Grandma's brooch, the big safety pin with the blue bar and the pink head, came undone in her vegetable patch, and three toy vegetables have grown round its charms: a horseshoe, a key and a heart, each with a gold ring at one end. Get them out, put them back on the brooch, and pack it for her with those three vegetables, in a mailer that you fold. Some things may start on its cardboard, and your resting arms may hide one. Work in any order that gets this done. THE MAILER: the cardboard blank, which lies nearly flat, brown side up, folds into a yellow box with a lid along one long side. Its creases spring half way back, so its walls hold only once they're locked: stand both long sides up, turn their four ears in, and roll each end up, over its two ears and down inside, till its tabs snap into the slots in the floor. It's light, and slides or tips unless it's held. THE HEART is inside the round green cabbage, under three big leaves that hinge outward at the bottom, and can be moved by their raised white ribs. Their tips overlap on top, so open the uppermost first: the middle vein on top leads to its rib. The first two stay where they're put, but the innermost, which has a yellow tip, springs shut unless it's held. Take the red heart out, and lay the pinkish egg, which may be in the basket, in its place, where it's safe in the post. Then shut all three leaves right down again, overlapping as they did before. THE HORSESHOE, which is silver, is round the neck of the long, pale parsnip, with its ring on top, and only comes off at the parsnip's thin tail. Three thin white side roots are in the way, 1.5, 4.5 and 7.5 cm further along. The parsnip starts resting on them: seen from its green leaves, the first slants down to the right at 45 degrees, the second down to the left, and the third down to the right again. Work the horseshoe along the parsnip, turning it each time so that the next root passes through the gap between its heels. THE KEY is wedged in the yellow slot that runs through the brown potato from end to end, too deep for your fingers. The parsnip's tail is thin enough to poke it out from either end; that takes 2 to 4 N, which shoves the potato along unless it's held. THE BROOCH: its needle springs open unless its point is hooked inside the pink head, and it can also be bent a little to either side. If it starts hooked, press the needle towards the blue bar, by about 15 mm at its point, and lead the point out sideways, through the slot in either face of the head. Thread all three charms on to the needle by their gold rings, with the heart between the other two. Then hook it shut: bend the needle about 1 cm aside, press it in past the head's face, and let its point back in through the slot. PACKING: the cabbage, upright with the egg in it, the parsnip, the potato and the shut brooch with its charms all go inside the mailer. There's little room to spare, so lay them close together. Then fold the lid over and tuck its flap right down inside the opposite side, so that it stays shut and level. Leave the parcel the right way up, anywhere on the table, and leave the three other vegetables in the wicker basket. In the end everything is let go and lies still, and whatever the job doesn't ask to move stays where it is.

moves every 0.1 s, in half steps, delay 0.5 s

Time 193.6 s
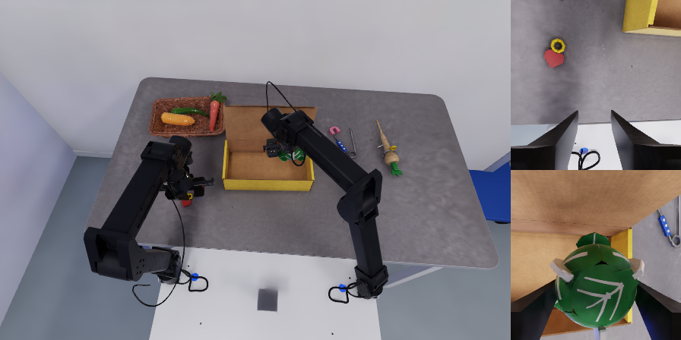C560 R538704392524591535597477494078 L461710345520598499598480502035

hold
R506526504496500500490
R508554505492500502490
R510572507490500505490
R504576506490498507490
R503572510492496504490
R501564514494498502490
R499550512
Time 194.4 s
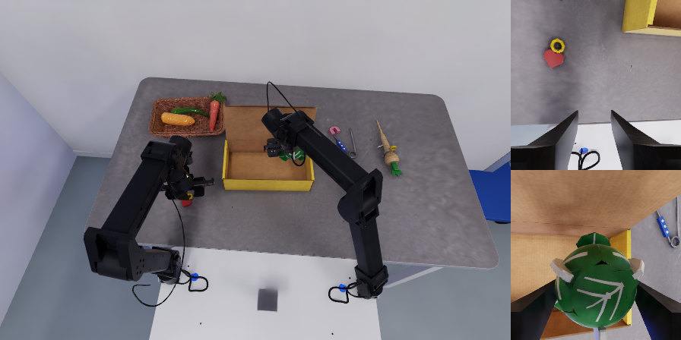C560 R539706392525591534597476493078 L461710345520598499598480502035

R499542508
R496540506
R496538506
R496534504
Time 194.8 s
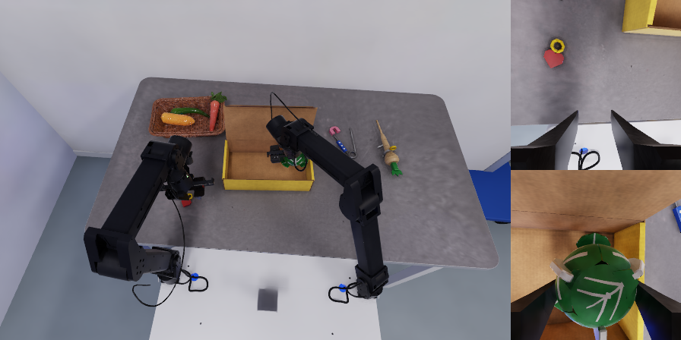C560 R541719394524592530597477494078 L461710345520598499598480502035

R496522502
R496520500
R498524500
R498528500
